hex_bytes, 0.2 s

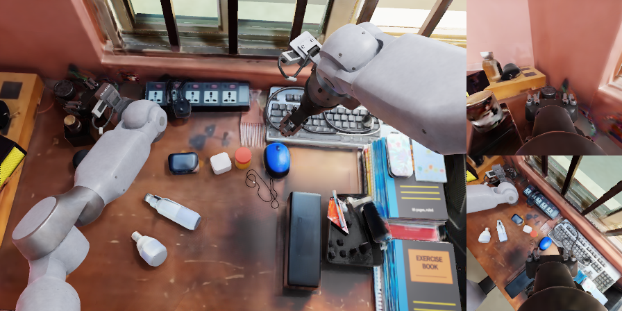R 127 785 402, -15 98 15, 71 0 70, 63. L -451 965 597, -82 31 48, 51 0 86, 62. Camera 989, 0 92 39, 100 0 0

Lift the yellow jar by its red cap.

8008008008008008004868007FE7FE8008008004C4
